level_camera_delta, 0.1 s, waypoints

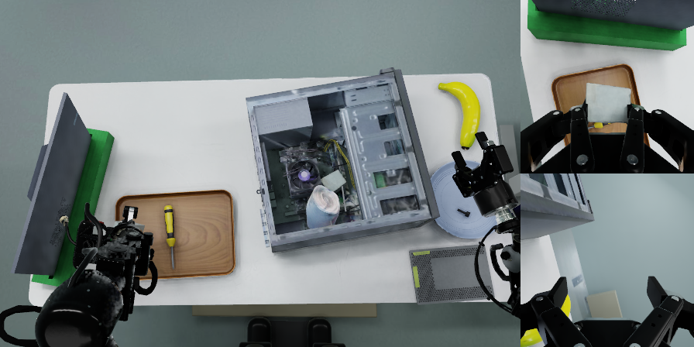R 415 1054 339, -30 10 95, 24 -95 17, 88. L -335 1086 145, -31 91 27, 17 -22 96, 45. Camera 1252, -3 97 25, 100 3 0

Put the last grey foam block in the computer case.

L511497504499499500479
